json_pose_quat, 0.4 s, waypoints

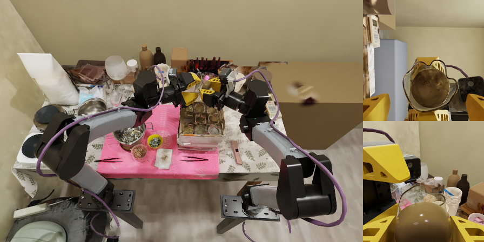R 339 -86 288, 53 85 -3, 85 -53 -3, 43. L 334 -50 288, 38 -92 -4, 3 -3 100, 68. Camera -171 -28 840, 55 3 -84, 5 -100 0
{"right": {"position": [0.339, -0.086, 0.288], "rotation": [0.348, -0.632, -0.336, -0.605], "gripper": 0.043}, "left": {"position": [0.334, -0.050, 0.288], "rotation": [0.682, 0.705, 0.148, 0.127], "gripper": 0.068}}

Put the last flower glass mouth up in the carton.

{"right": {"position": [0.338, -0.087, 0.292], "rotation": [0.344, -0.627, -0.340, -0.611], "gripper": 0.000}, "left": {"position": [0.348, -0.064, 0.292], "rotation": [0.685, 0.700, 0.146, 0.137]}}
